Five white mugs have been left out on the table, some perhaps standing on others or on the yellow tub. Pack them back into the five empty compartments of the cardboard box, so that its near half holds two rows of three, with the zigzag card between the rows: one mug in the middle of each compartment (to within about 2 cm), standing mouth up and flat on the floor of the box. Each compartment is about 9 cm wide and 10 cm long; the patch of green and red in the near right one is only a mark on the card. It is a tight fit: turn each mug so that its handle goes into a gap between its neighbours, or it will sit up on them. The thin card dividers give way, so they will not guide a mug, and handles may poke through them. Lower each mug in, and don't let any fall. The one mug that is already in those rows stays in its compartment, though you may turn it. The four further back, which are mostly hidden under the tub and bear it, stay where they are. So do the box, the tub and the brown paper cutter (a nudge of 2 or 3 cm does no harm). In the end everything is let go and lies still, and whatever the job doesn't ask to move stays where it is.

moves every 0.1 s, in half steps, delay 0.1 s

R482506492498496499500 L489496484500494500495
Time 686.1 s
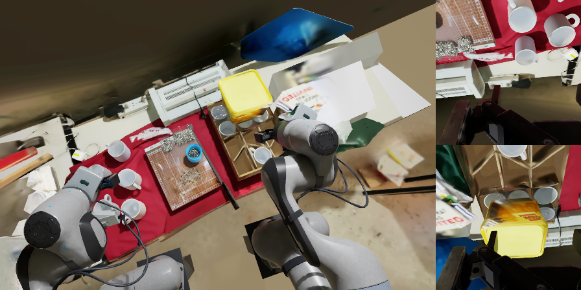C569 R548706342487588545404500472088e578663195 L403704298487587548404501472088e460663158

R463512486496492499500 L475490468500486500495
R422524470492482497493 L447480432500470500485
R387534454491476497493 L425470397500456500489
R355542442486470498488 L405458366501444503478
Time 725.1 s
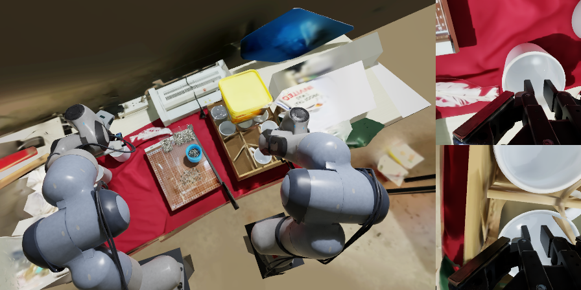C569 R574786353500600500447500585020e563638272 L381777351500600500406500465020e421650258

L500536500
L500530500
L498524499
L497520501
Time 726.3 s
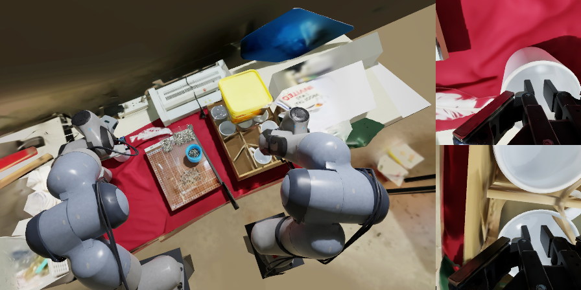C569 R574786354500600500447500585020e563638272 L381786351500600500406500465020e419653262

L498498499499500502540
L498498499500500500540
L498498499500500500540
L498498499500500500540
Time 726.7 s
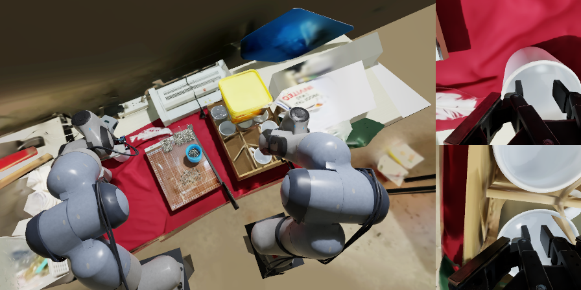C569 R574786354500600500447500585020e563638272 L381786351500600500406500465041e419653263

L498498499500500500540
L498498499500500500540
L500498500500500500540
L498498499500500500540
L500498500500500500540
L500498500500500500540
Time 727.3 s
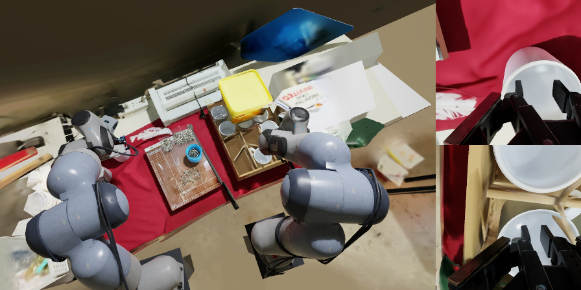C569 R574786354500600500447500585020e563638272 L380786351500600500407500464041e419653262

L502498501500500500540
L504498501500500500540
L504498501500500500540
L504498501500500500540
L504498501500500500540
L502498501500500500540
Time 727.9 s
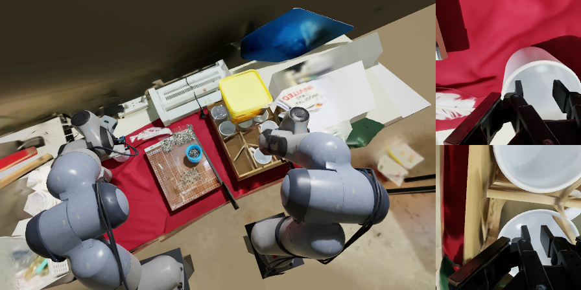C569 R574786354500600500447500585020e563638272 L380786351500600500407500464041e419653263

L502498501500500500540
L500498500500500500540
L500498500500500500540
R500482500500496500500 L500478500500500500540
R500462500500494500500 L500456500500498500540
R504420499500486500500 L508410501500498500540
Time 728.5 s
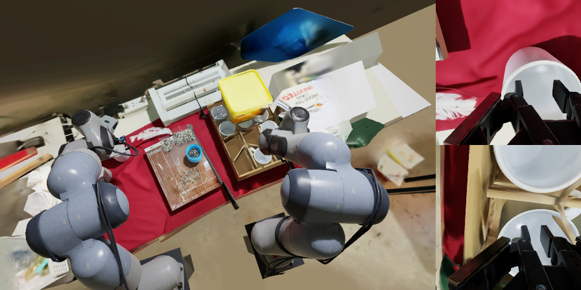C569 R574785354500600499446501584020e563637270 L380785351500600500406500465041e420652261

R507380498503480499500 L518366497500498500540
R530352493504470499540 L547338497500496500540
R555340487505464497540 L574328493500494500540
R592350478505458497540 L613354491498492499540
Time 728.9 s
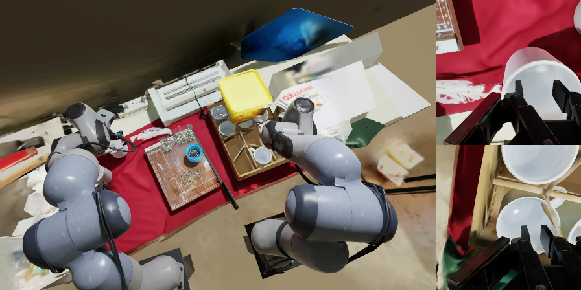C569 R575768355499600498436501576032e565636259 L384767353500600501406500465041e425647255

R618366476505454497540 L643384488498492499540
R633382474503454497540 L667430486498492499540
R638392476501452496533 L678464483498492499540
R633400481501454496521 L679486481498492499540
